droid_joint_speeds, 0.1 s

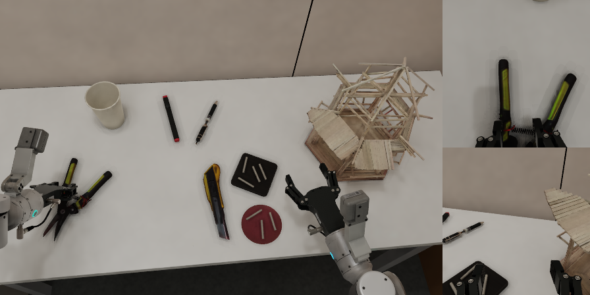R joints -2 21 -13 -102 16 4 3, 523 -163 123, 94 33 -10, 33 -94 4, 72. L joints -20 43 6 -92 -49 66 4, 521 381 51, 57 -6 -82, -9 -100 1, 34. Camera 181 21 870, 48 0 -88, 1 -100 1

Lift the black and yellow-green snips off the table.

[0.00, 0.00, 0.00, 0.00, 0.00, 0.00, 0.00, 0.00, -0.05, 0.01, 0.03, 0.05, 0.02, -0.01, -0.03, 0.53]
